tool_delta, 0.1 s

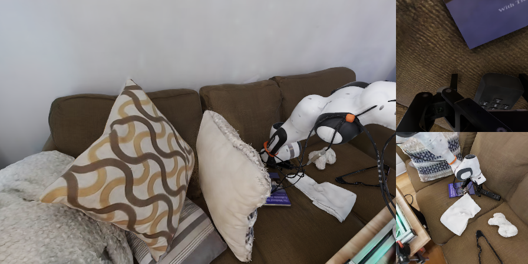R 507 856 912, 23 96 18, -87 12 47, 75. Camera 858, 4 57 82, 100 -6 0

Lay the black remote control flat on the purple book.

R491497494505505509493
